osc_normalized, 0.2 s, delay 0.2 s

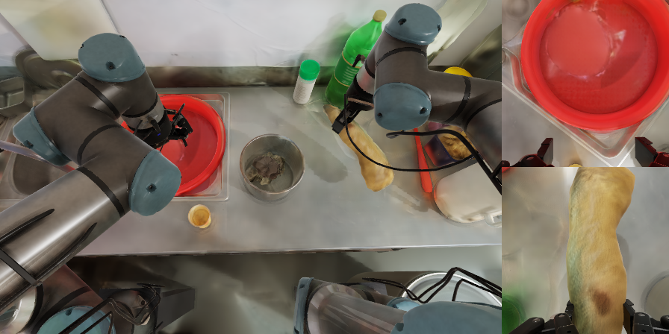R 483 -275 359, 5 1 -100, -72 70 -3, 51. L 392 186 365, 0 1 -100, 61 -79 0, 88. Camera 108 -2 938, 39 -3 -92, -2 -100 2

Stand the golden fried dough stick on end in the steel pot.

[-0.068, 0.284, 0.162, 0.141, -0.161, 0.006, 0.76, 0.000, 0.000, 0.000, 0.000, 0.000, 0.000, -1.00]
